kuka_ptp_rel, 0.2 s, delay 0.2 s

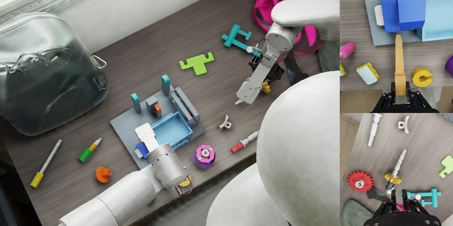R joints 92 64 -117 -117 0 23 64, 315 -247 184, 0 0 -100, 88 48 0, 11. L joints -43 40 94 -112 -128 10 73, 215 106 49, 1 0 -100, -1 -100 0, 18. Camera 52 198 1220, 27 -16 -95, -51 -86 0

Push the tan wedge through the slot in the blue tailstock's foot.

R: GRIP(11.5)
L: PTP_REL {A1 -2.21, A2 -0.94, A3 3.31, A4 0.82, A5 -1.14, A6 -2.82, A7 -1.47}
L: GRIP(0.0)
